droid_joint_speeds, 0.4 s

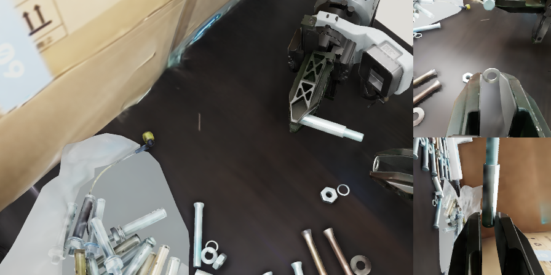R joints 6 -21 0 -13 -65 -25 -7, 271 -131 101, 90 44 -1, 8 -13 99, 10. L joints -20 32 -34 -29 -24 37 -18, 223 -47 61, 36 -84 -40, -91 -42 6, 16. Camera 503 12 562, -29 -35 -89, -77 64 0

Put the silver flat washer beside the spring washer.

[0.00, 0.00, 0.00, 0.00, 0.00, 0.00, 0.00, 1.00, -0.28, -0.18, -0.23, 0.18, 0.11, 0.46, 0.12, 0.99]
